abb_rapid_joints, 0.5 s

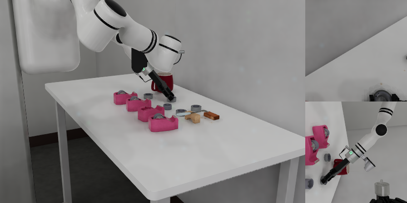R joints 13 84 59 76 -25 46 -203, 389 -84 248, 45 88 -17, 8 15 98, 3. L joints -42 -108 -62 -45 124 -28 17, 521 108 24, 54 -35 -76, -55 -84 0, 41. Camera -184 -1149 440, 42 86 -29, 90 -44 0
T_ROB_R: MoveAbsJ [13.0,84.0,58.7,76.3,-24.9,46.0,-203.5], vmax, fine, tool0;
T_ROB_R: g_MoveTo 3.0;
T_ROB_L: MoveAbsJ [-42.1,-108.0,-61.9,-45.1,124.0,-28.1,16.8], vmax, fine, tool0;
T_ROB_L: g_MoveTo 41.5;

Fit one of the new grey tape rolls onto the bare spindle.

T_ROB_R: g_MoveTo 0.0;
T_ROB_L: MoveAbsJ [-35.7,-102.9,-60.1,-61.9,130.3,-29.6,13.9], vmax, fine, tool0;
T_ROB_L: g_MoveTo 0.0;
